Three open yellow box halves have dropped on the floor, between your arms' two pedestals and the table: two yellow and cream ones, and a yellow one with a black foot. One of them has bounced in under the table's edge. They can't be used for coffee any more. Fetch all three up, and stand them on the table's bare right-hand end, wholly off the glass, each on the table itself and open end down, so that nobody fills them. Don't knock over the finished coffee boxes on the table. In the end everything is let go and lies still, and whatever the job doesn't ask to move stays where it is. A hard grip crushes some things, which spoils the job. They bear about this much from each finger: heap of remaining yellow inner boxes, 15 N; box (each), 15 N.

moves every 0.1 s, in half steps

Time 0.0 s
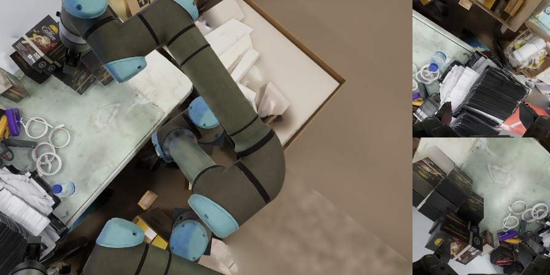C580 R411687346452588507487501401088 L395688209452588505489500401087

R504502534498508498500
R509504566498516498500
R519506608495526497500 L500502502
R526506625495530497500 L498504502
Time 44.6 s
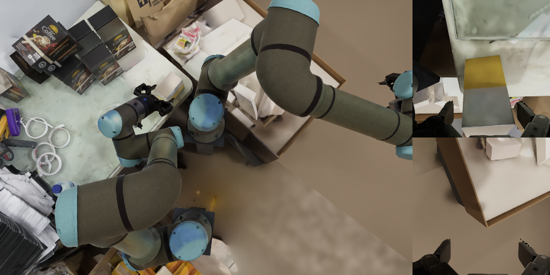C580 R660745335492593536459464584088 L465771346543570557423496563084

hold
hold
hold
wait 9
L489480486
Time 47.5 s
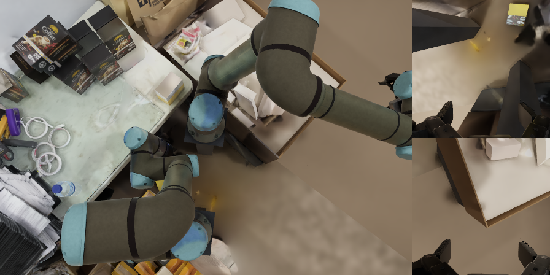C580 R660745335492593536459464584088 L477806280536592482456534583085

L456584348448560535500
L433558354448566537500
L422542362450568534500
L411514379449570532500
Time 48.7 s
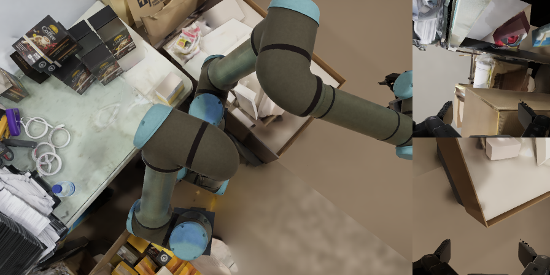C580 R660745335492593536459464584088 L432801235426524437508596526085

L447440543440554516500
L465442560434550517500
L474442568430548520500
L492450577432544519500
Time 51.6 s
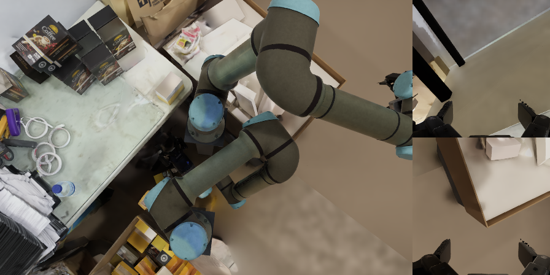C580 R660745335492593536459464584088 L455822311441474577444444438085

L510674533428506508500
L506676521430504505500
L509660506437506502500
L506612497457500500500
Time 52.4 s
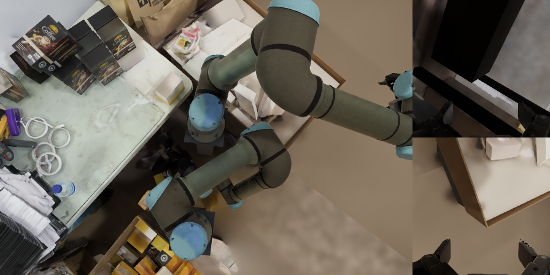C580 R660745335492593536459464584088 L458879310444534575446416497085

L501666441431502513500
L488658425430502520500
L479650412429502524500
L457626404434500527500
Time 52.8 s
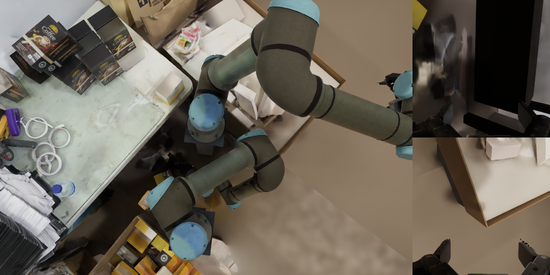C580 R660745335492593536459464584088 L455907296438556555457417536085

L445606403440498528500
L432580403450498526500
L431568405454498523500
L431564397448496524500
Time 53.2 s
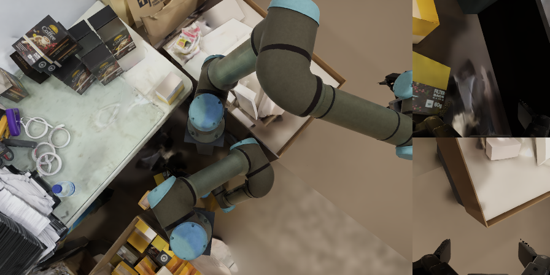C580 R660745335492593536459464584088 L445921281429560538468426559085

L434570389440492528500
L444566391442492526500
L455560403449492520500
L468546431466494513500
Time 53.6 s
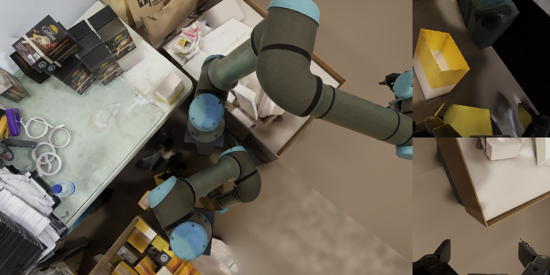C580 R660745335492593536459464584088 L434934260418557510475449582085

L474538452477494508500
L486520478491496504500
L492508489
hold
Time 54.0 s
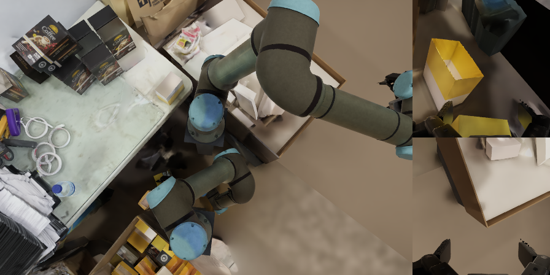C580 R660745335492593536459464584088 L432938256417555505475454585085

hold
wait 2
L498518498509494504500
L496534499520486506500
L491544498524482508500
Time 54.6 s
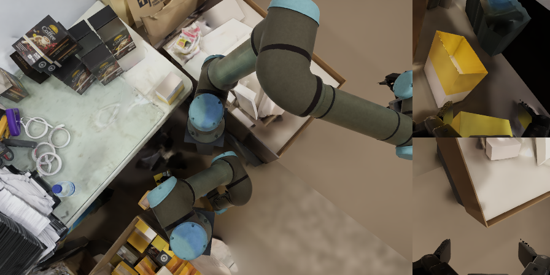C580 R660745335492593536459464584088 L431942256415553504472447580085

L489538498522484506500
L482520512522492506500
L476504523521498504500
L470494532517508503500
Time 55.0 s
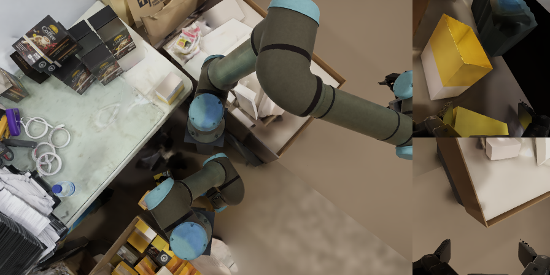C580 R660745335492593536459464584088 L428945258413549507470436571085

L468498535512516500500
L471498538510522500500
L471498538509524502500
L476498543511524504500
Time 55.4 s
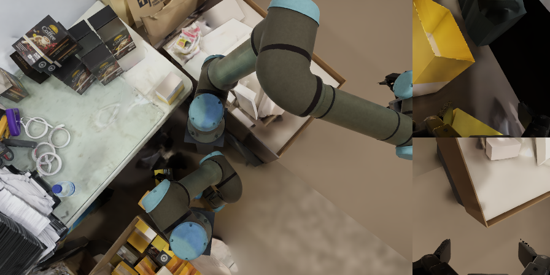C580 R660745335492593536459464584088 L423944266415548523480431570085

L473496542511522506500
L481496538511518504500
L484496532509514504500
L501500516498510502500
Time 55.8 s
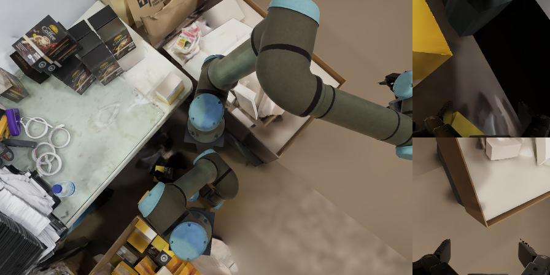C580 R660745335492593536459464584088 L419944272417543535490427567085

L515504501488506502500
L536510485472504501500
L543512478466504503500
L543510478465504501500
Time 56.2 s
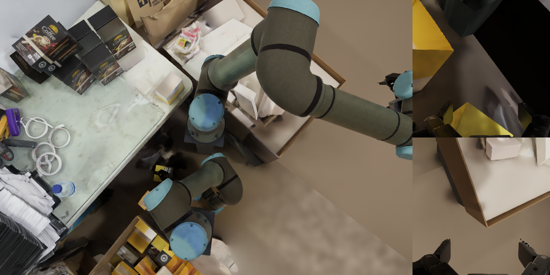C580 R660745335492593536459464584088 L426945270417548530493439579085

L533508481472502501500
L518504488484502501500
L509502496494500501500
hold
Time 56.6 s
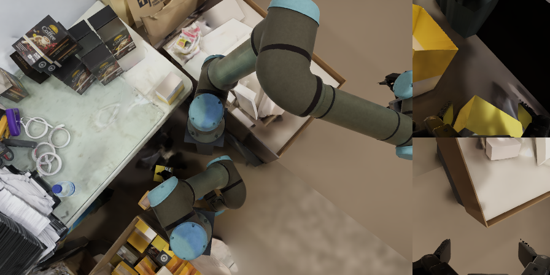C580 R660745335492593536459464584088 L429946268417550526494446584085

hold
hold
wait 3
L514502508496508499500
L525504515492514500500
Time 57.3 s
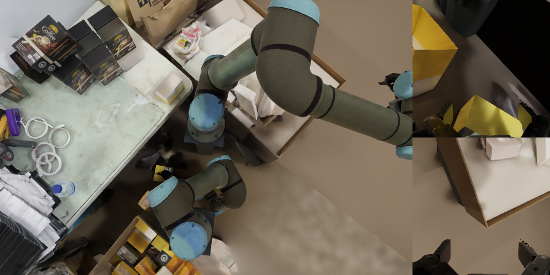C580 R660745335492593536459464584088 L430946269418551527496448585085

L529504523490514500500
L521504522494508499500
L512498522498506500500
L508494519
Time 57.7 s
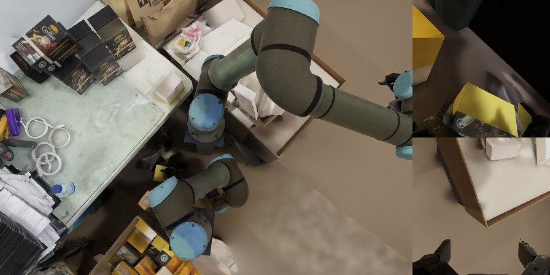C580 R660745335492593536459464584088 L434947273420552530501451587085

L503486518499506504500
L505482517499506506500
L506480519500508508500
L508480519500508508500
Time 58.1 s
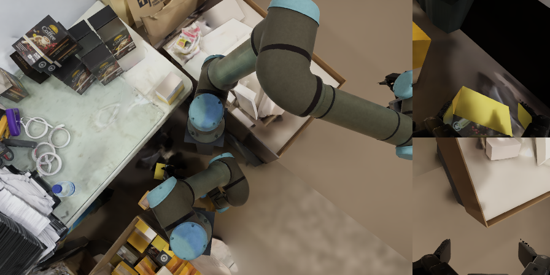C580 R660745335492593536459464584088 L435944276419549533506451587085

L505480517497510507500
L507478517497510507500
L508480519497510507500
L508480519497512507500
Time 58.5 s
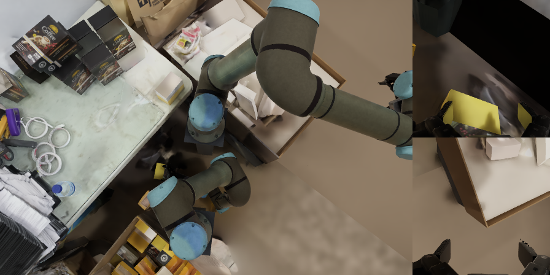C580 R660745335492593536459464584088 L436940279419546537512453587085

L508480519497512507500
L508482519497512507500
L505490513499506504500
L501494506
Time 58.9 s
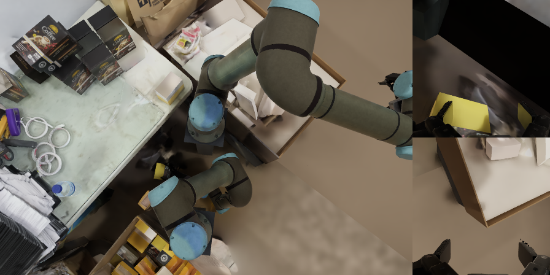C580 R660745335492593536459464584088 L437937282420544541520455587085

hold
hold
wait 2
L497502482497494494500
L493502463495486487500
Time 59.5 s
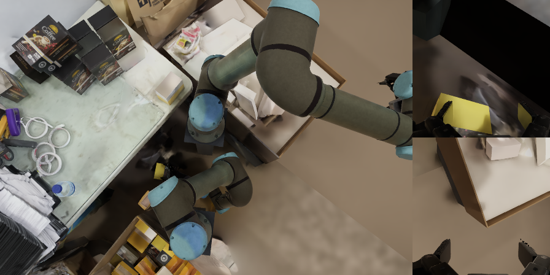C580 R660745335492593536459464584088 L437937282420544540519455587085

L491510453495484483500
L489518455495486483500
L492534469495494483500
L496540478493500483500
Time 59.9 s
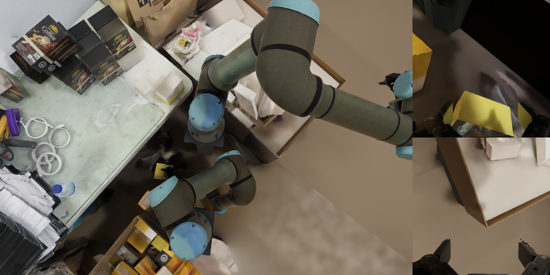C580 R660745335492593536459464584088 L435942273423556532506457590085

L502544500493512487500
L507540513494518491500
L512526528500520498500
L517514535503518504500
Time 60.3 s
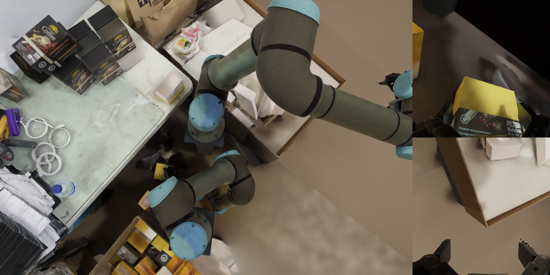C580 R660745335492593536459464584088 L437948276430560538513459590085

L520502539507514507500
L522500541508510509500
L520498541510506510500
L518498541512504510500
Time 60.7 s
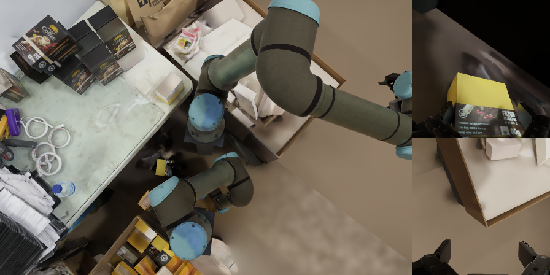C580 R660745335492593536459464584088 L442948284429554545521455587085

L514498540514502508500
L512498542515502505500
L508498543515500505500
L508498543515500505500
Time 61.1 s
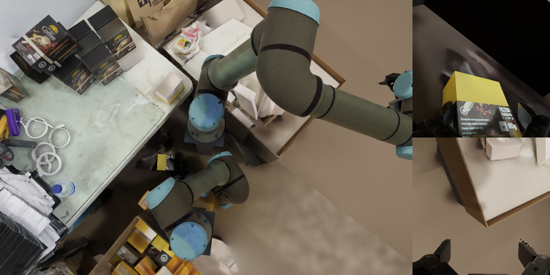C580 R660745335492593536459464584088 L445948292428547551523447582085

L504496544517498505500
L502496544519498504500
L499496545521496502500
L498498543521494502500
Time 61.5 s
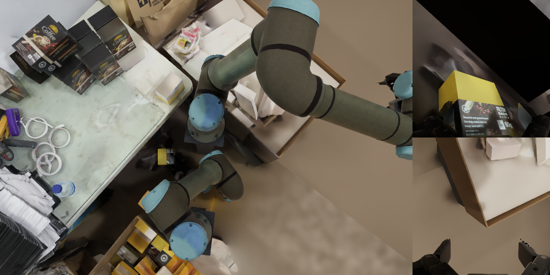C580 R660745335492593536459464584088 L446947301426539555523438575085

L495498540520494500500
L493498536520494500500
L492498520512496500500
L495498507
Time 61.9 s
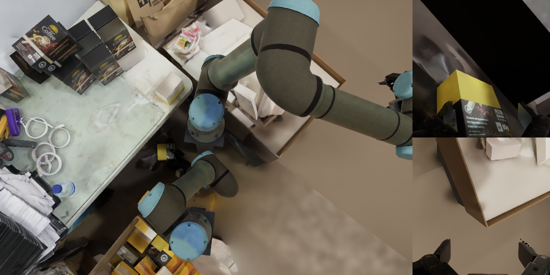C580 R660745335492593536459464584088 L445947307424533556520430568085

L497500496
L498500498
hold
hold
